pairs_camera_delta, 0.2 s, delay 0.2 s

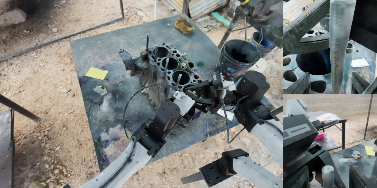R 166 7 546, -100 -4 7, 7 -84 54, 49. L 175 30 593, 67 -46 58, 72 58 -38, 48. Camera 773, 0 -54 -84

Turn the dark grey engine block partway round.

R: position x=+0 y=+1 z=+1 grip=-42 | L: position x=+1 y=-5 z=-5 rotation rx=+0.6 ry=+0.6 rz=+0.0 grip=-42
